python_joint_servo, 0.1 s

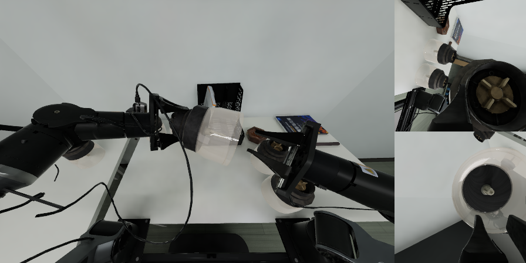R joints 58 34 -30 66 0 76, 143 -79 348, 54 84 0, -67 43 -61, 36. L joints -4 58 -54 -71 66 -20, 220 89 336, 34 -88 -32, 31 -22 93, 75. Camera 1 40 539, 68 3 -73, 0 -100 -3
right.servo_j([1.009, 0.588, -0.525, 1.146, 0.008, 1.330])
right.gripper.move(0.036)
left.servo_j([-0.075, 1.016, -0.950, -1.235, 1.153, -0.343])
left.gripper.move(0.075)

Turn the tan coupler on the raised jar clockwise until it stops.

right.servo_j([1.037, 0.587, -0.525, 1.436, -0.021, 1.638])
left.servo_j([-0.113, 0.975, -0.941, -1.275, 1.126, -0.424])
left.gripper.move(0.058)
